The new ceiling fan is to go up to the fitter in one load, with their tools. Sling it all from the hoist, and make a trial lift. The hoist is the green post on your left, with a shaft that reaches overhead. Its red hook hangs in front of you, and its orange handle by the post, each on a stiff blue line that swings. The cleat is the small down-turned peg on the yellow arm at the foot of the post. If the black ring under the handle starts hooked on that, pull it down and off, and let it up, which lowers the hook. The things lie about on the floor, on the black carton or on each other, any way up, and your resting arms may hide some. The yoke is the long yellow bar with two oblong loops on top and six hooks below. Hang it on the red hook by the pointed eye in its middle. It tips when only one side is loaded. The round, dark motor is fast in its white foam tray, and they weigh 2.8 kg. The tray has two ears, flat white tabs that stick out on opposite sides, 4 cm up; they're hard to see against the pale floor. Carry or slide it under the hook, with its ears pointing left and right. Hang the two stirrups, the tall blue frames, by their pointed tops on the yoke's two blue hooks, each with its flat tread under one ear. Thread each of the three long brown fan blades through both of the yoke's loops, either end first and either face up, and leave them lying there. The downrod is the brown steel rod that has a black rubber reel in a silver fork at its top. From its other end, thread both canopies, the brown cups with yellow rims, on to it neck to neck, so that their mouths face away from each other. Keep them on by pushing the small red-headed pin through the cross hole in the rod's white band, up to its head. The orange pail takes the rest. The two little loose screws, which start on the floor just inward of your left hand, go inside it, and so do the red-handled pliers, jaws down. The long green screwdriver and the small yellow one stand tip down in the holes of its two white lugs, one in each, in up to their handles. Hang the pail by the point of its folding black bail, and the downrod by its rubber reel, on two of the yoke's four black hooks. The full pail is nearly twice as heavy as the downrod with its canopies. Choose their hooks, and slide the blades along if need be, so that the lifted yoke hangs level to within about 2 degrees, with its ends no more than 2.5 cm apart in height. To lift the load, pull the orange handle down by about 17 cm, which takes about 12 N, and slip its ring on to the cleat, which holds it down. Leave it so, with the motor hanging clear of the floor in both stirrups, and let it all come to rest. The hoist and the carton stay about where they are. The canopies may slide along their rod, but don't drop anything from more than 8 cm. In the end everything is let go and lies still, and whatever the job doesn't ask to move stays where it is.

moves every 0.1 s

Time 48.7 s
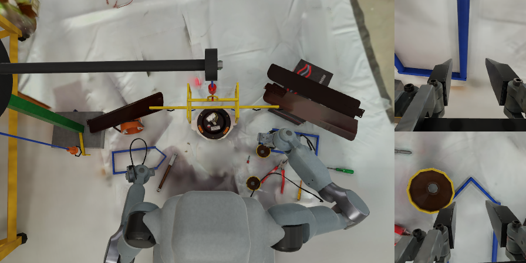C579 R576863311499599516512484598035e624761227 L377882267453588506513513402037e411777182

R560488480495499482500e507492488
R557485482495501483500e507492489
R554482483495502484500e506492490
R550480485496502485500e506492490
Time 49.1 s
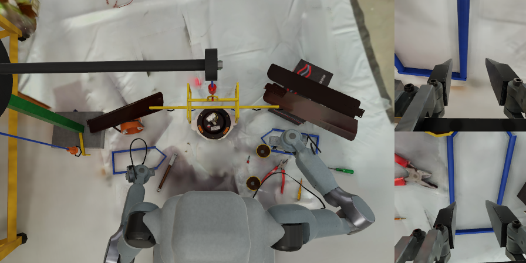C579 R600857303524597508510490599035e627758223 L377882267453588506513513402037e411777182

R545480485497503487500e506492491
R540480486498504488500e505492492
R535480488498504489500e504493494
R528482490498503491500e503495495
